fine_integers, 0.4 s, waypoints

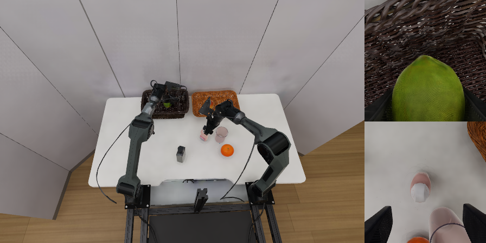R 319 -89 164, 14 19 -97, 84 -54 1, 73. L 555 143 80, 32 -11 -94, -31 -95 0, 56. Camera -174 42 1078, 50 1 -87, -2 -100 -3
31879,-8908,16379,-26459,-14532,-3259,7301,55499,14312,8004,29986,-4819,5240,5557

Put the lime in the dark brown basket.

31114,-8891,15822,-26411,-14681,-2879,7184,55574,14558,7697,30042,-4699,5250,1532
